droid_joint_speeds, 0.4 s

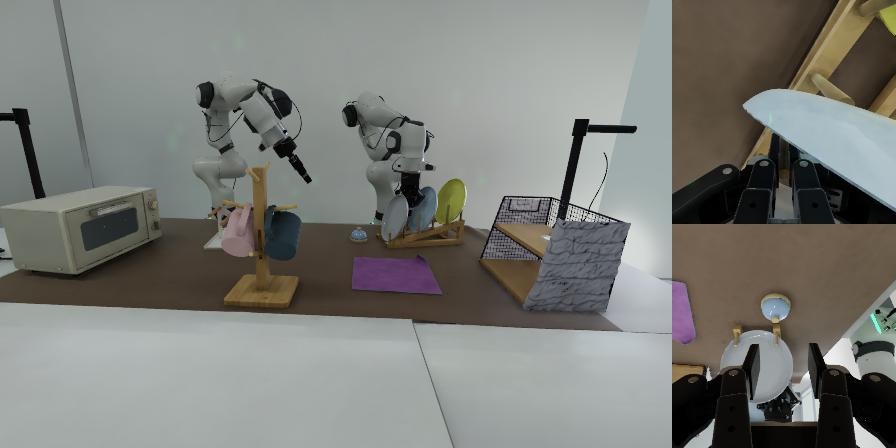R joints 11 -3 28 -117 41 125 96, 391 66 241, -15 56 -82, -97 -24 1, 40. L joints 30 -45 -27 -163 -23 120 -108, 309 456 104, 0 0 -100, 72 70 0, 9. Camera 1608 226 425, -96 -4 -28, -5 100 2

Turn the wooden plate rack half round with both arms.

[0.00, 0.00, 0.00, 0.00, 0.00, 0.00, 0.00, 0.55, 0.01, -0.18, 0.09, 0.20, 0.11, -0.32, 0.04, 1.00]
